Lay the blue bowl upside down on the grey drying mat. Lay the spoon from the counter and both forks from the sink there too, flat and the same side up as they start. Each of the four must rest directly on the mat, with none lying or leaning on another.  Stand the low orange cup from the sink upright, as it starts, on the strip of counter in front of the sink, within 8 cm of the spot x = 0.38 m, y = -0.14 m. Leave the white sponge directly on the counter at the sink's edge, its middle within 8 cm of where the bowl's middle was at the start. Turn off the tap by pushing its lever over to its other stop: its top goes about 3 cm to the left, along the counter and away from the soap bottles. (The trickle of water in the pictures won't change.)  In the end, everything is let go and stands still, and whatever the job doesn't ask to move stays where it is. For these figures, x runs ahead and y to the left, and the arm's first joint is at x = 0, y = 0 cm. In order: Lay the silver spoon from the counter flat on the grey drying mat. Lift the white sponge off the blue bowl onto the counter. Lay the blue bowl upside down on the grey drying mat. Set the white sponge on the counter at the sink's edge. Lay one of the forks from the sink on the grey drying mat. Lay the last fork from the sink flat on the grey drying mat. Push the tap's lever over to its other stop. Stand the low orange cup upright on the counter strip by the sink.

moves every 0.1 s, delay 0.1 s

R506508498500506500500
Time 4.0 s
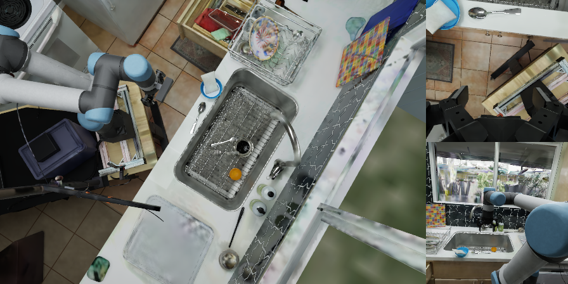C585 R442761325499600501457501410085

R512516497500512500500
R522529494500523500500
R526537493500529500500
R530543491500535501500
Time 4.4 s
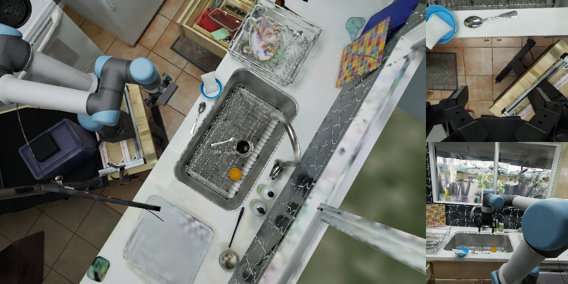C585 R447767323500600501441501419085

R530544491500536501500
R530544491500536501460
R530545491500536501460
R529545491500536501460
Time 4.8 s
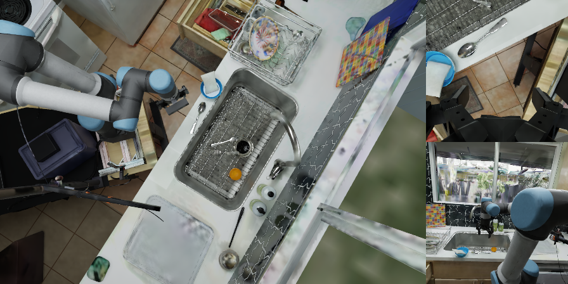C585 R459781320501600501412501453076

R529545491500536501460
R529545491499536501476
R529545491500536501485
R527543491500534501500
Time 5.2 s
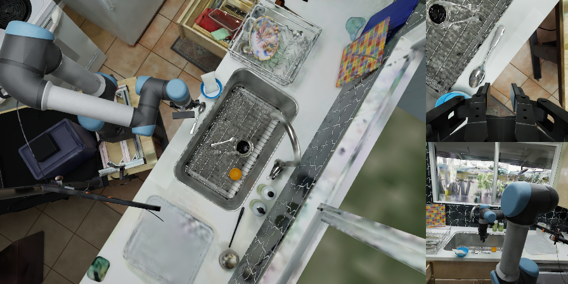C585 R471797317501600500400501497028

R526540492500531501500
R519530494500522501500
R513521496500515501500
R505510498500506501500
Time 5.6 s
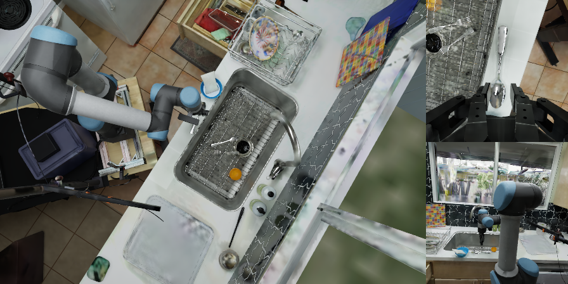C585 R480809315501600500405501531028

R502505500500503501500
R499502500
R499502501
R499501501
R498502501
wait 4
R499511500
R499522500
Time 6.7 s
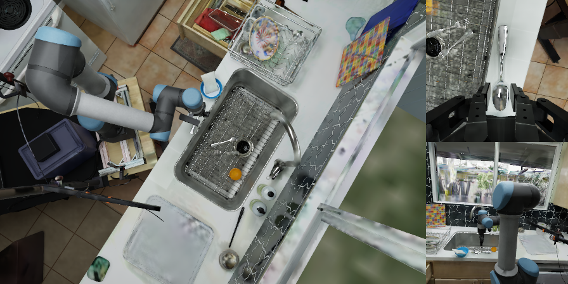C585 R481811314500600500406500535028

R499536501
R498543501
R498539501500501500500
R498530501
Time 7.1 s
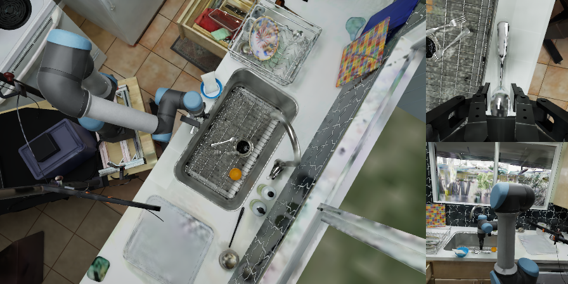C585 R481823315500600500406500535028

R499520501
R499517501
R499514501
R499513500
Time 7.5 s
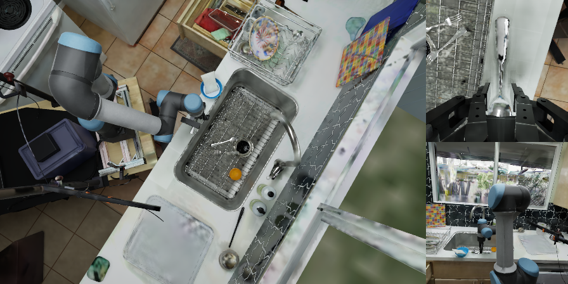C585 R481831315500600500407500536028

R499509500
R499505500
R500501501
hold
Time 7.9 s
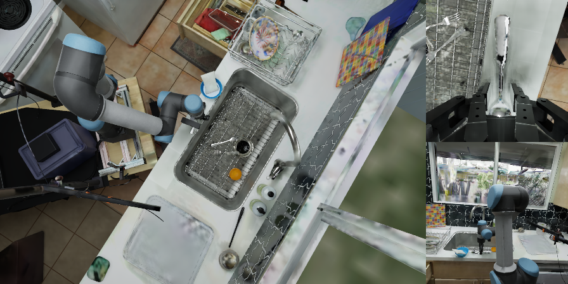C585 R481834315500600500407500536028

R500501500500500500472
R500501500500500500472
R500500500500500500473
R500500500500500500489
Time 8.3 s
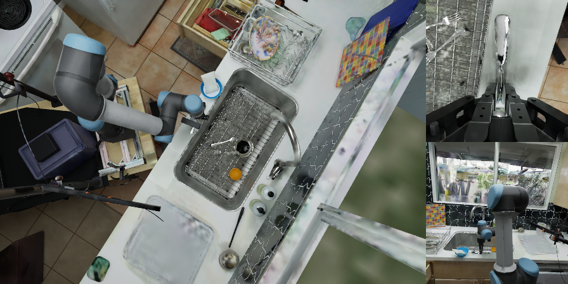C585 R481834315500600500407500536008

R500500500500500500494
R500500500500500500494
R499500500500500500494
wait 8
R500487499
R500475497
R501464477500496500494
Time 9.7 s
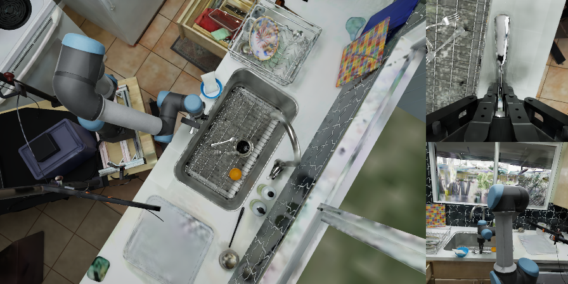C585 R480832315500600500407500536006

R502463457500493500494
R502464437500490499494
R502468432500489499494
R503470428500488499494
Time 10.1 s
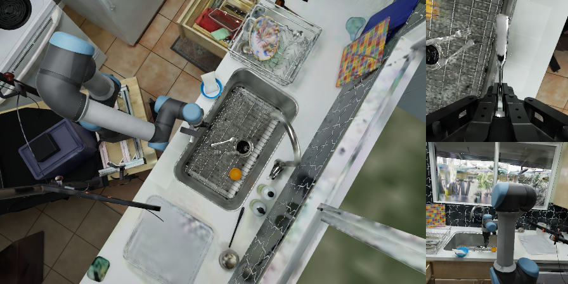C585 R480821303499600500404499529006

R503470428499488499494
R503470428499488499494
R502470428499488499494
R502470428500488500494
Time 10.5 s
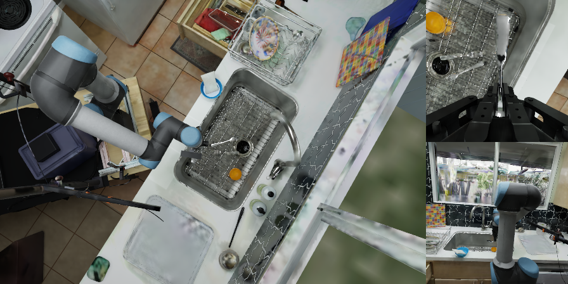C585 R481810274500600500401500512006

R502470427500488499494
R501471427500488499494
R500471427500488499494
R498473428499487500494
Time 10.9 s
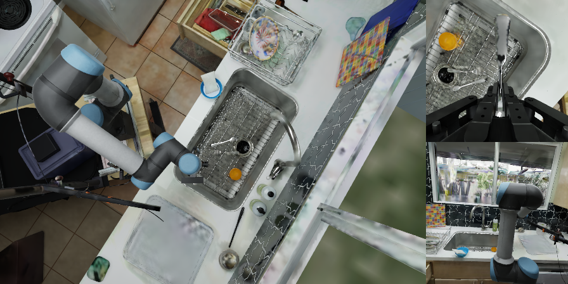C585 R481800248500600500400500497006

R497473427499487500494
R495475427499486500494
R493475426500486500494
R490478426500485500494
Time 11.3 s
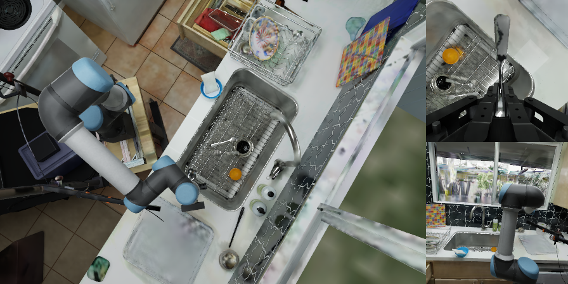C585 R480791222500600500402500480006

R487479426500484500494
R482482427500483500494
R479484427500482500494
R473491429500481499494
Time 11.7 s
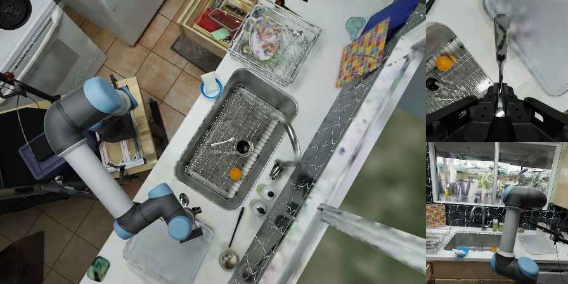C585 R475784196499600500408500460006

R470496430499481499494
R466508433499482500494
R466515434499483500494
R465526437500485500494
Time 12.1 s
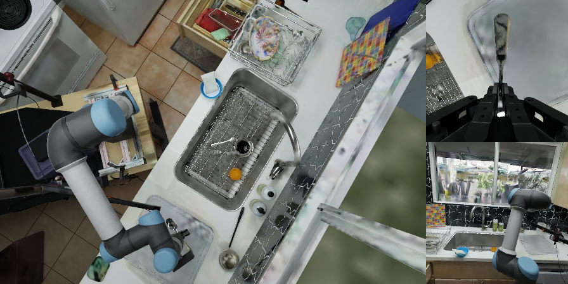C585 R464784171500600500420500440006

R465530439500486500494
R465538443500487500494
R466540445499488500494
R466544447499489500494
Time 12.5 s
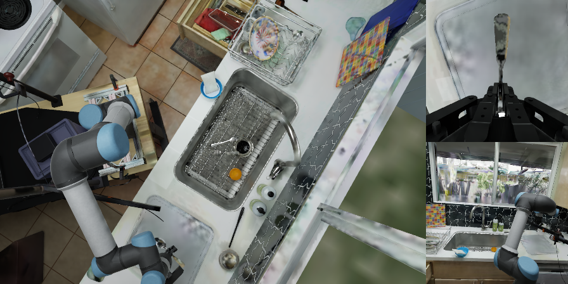C585 R452796150500600501432500427006

R467546448499490500494
R467549450500490500494
R468550452500491500494
R472545458500492500494
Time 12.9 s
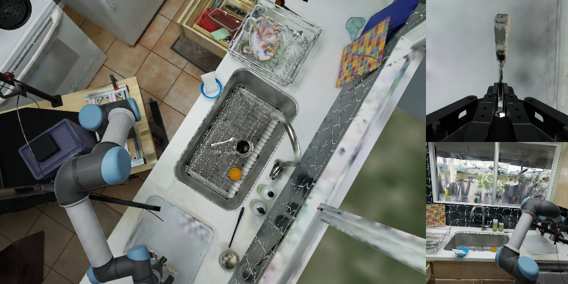C585 R440813132500600501442500418006

R475540463499494500494
R484530476499496500494
R491524485
R497517493
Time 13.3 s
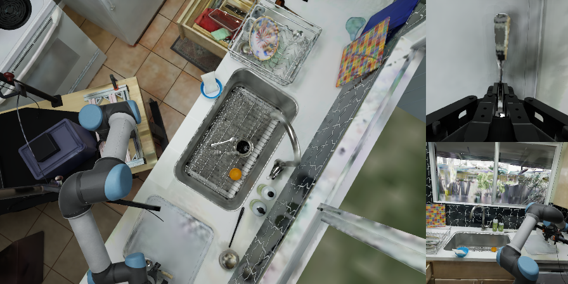C585 R433826121500600500448500414006

R498516495
R499509497
R499505498
R499501498500500500522
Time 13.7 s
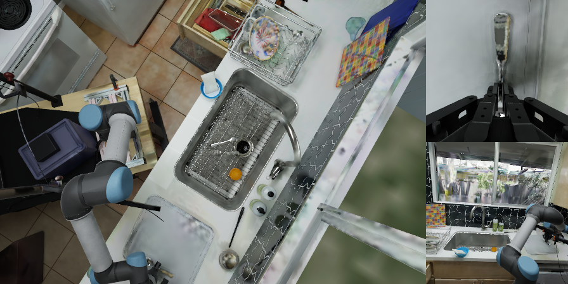C585 R432832120500600500449500414006

R499501498500500500522
R499501498500500500522
R499500498500500500511
hold
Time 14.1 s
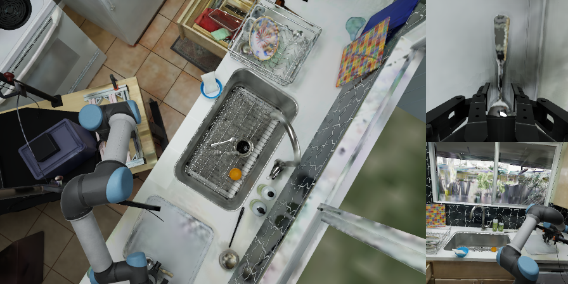C585 R432832120500600500449500414028

hold
hold
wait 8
R500488500
R501475500
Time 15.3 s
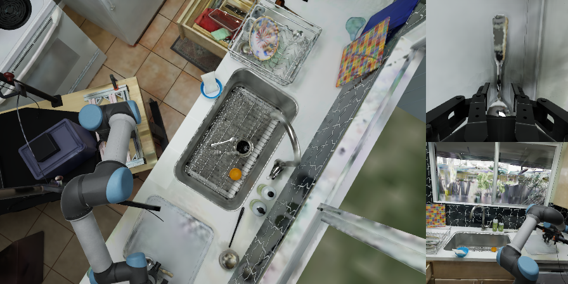C585 R432832120500600501449500414028

R508457511500494499500
R516448522500489499500
R527446538500481499500
R534450546500478499500
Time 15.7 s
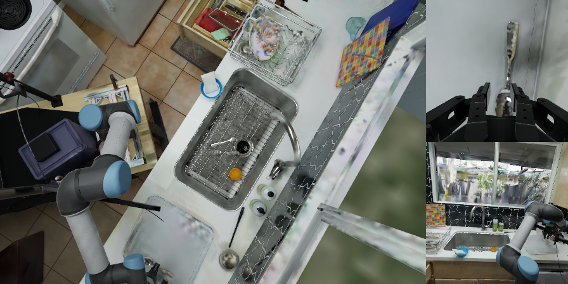C585 R435818124500600501456501410028

R537454553500475498500
R537456554501475498500
R537458555501474498500
R537460556501474499500
